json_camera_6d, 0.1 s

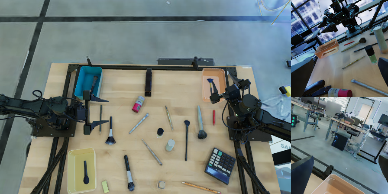R 367 -86 970, -33 -85 41, 88 -43 -18, 80. L -174 64 873, 99 0 14, -1 100 7, 80. Camera 1046, 0 -41 -91
{"right": {"position": [0.367, -0.086, 0.970], "rotation": [-0.331, -0.301, -0.894, 0.883, -0.433, -0.181], "gripper": 0.080}, "left": {"position": [-0.174, 0.064, 0.873], "rotation": [0.136, 0.071, -0.988, -0.009, 0.997, 0.071], "gripper": 0.080}}

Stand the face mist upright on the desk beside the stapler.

{"right": {"position": [0.367, -0.086, 0.970], "rotation": [-0.332, -0.302, -0.894, 0.883, -0.433, -0.181], "gripper": 0.080}, "left": {"position": [-0.161, 0.055, 0.879], "rotation": [0.270, 0.283, -0.920, -0.082, 0.959, 0.271], "gripper": 0.080}}
